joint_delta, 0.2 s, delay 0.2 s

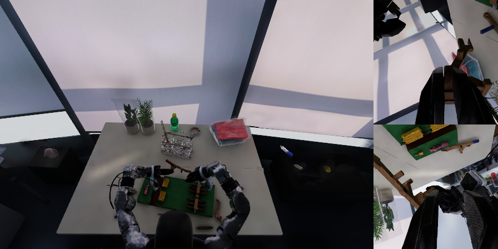R joints -104 -60 69 16 -101 -62 -57, 306 -40 253, 2 74 -68, -89 32 32, 24. L joints -82 47 -50 54 78 -77 42, 354 45 217, 15 -96 -24, 31 28 -91, 9. Camera -104 -17 1073, 69 -1 -73, 2 -100 3

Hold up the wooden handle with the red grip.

R500500500500500500500501 L409487392429674496629491
